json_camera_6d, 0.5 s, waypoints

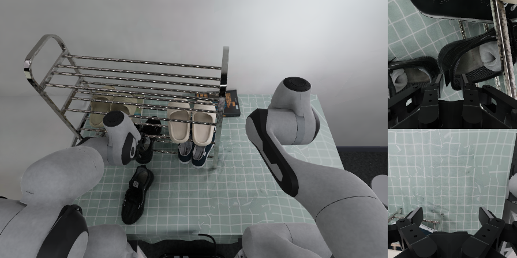R 272 59 866, 1 54 84, 2 84 -54, 85. L -245 103 1032, 5 42 91, 40 -84 37, 28. Camera 1091, -1 -55 -83
{"right": {"position": [0.272, 0.059, 0.866], "rotation": [1.000, -0.019, 0.002, 0.017, 0.839, -0.544], "gripper": 0.085}, "left": {"position": [-0.245, 0.103, 1.032], "rotation": [-0.915, -0.345, 0.210, 0.401, -0.838, 0.369], "gripper": 0.028}}

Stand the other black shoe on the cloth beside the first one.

{"right": {"position": [0.272, 0.059, 0.866], "rotation": [1.000, -0.019, 0.002, 0.018, 0.839, -0.544], "gripper": 0.085}, "left": {"position": [-0.244, 0.112, 1.050], "rotation": [-0.914, -0.345, 0.212, 0.404, -0.817, 0.411], "gripper": 0.000}}
